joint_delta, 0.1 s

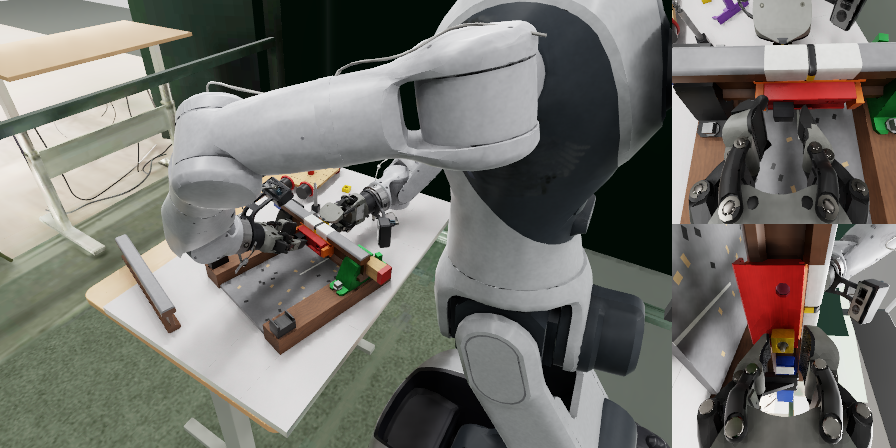R joints -41 -54 -10 -68 -125 45 -22, 350 -2 93, 25 97 -2, 1 2 100, 31. L joints 7 -64 45 -57 55 -36 52, 373 81 95, -23 -83 -50, -96 27 0, 28. Camera -114 660 698, 44 -67 -60, -83 -55 0

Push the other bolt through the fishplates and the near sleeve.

R500505500496499498504501 L499501500501500499498501
